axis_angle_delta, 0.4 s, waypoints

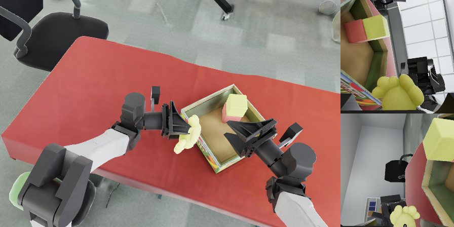R 475 -88 187, 67 74 -8, 2 -12 -99, 74. L 447 20 153, 33 -94 -11, -16 -17 97, 43. Camera 151 2 770, 49 14 -86, 28 -96 0

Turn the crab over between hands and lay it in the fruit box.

right position: -2.1 1.5 0.8; rotation: 0.87 0.09 0.48 7.4
left position: 0.2 -1.4 3.9; rotation: -0.65 0.42 0.63 13.5; gripper: 0.0
